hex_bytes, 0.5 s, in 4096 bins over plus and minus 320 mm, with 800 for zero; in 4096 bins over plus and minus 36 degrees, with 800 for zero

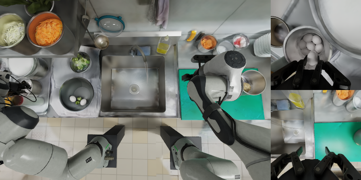R 304 777 154, -1 100 0, 100 1 -1, 88. L -847 923 120, 2 100 -1, 77 -1 64, 41. Camera 1018, -5 99 12, 100 5 0

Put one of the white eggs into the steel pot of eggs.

8008008008008008000037FF802802800800800C47
